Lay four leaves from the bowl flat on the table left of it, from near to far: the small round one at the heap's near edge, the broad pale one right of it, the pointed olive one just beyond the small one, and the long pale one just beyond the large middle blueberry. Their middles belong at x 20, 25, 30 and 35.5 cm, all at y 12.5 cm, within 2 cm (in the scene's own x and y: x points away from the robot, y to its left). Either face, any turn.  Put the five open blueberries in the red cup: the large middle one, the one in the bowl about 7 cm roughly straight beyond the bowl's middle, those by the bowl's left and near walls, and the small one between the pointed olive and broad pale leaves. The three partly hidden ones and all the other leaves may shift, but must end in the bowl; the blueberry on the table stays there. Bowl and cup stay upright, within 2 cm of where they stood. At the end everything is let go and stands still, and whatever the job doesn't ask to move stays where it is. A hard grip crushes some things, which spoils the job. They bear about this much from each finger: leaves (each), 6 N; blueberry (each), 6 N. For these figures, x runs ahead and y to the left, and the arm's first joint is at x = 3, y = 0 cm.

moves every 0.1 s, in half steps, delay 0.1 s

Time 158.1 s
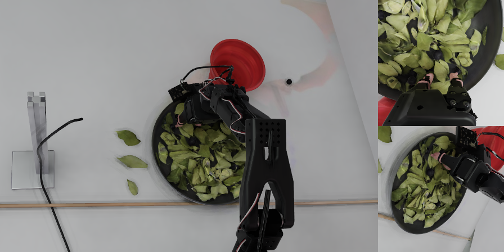C560 R555680338496599510598502518028

hold
hold
hold
hold
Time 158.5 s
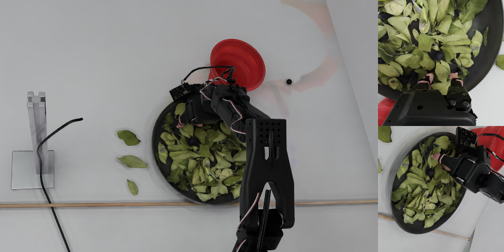C560 R556680338496600509598502517028

R500516500503498500500
R500530503
R500524503
R500510506
R500504503503498500495
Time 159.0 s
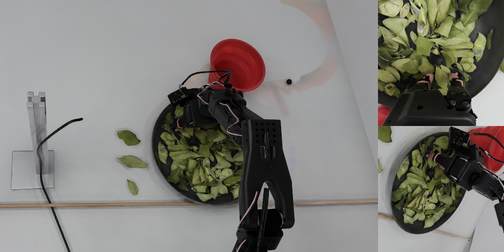C560 R556683338496600508598502517028

R501504502503498500495
R500504500502500499495
R501502502503500500495
R500502500502500499495
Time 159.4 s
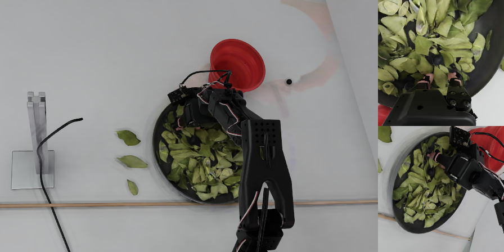C560 R555683338496599509598502517025

R501502502502500499495
R500484497499500498508
R500466494497500500500
R495452494497498500500
